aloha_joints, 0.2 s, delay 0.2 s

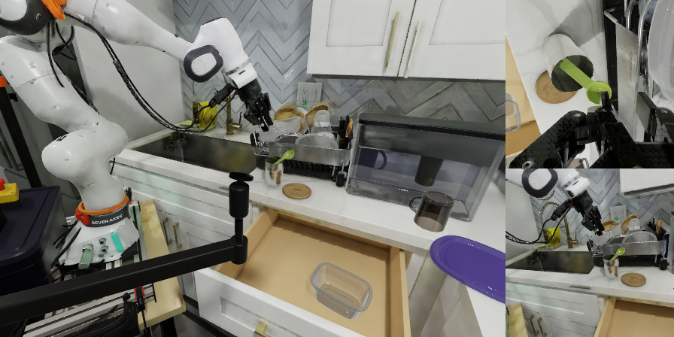R joints -31 -28 21 -142 16 146 40, 525 -87 453, 47 -9 -88, 78 50 37, 31. Camera 110 -771 664, 42 80 -42, 89 -46 0
[-0.539, -0.481, 0.360, -2.475, 0.281, 2.545, 0.696, 0.36]

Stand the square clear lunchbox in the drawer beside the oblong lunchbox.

[-0.481, -0.604, 0.433, -2.463, 0.237, 2.474, 0.863, 0.36]
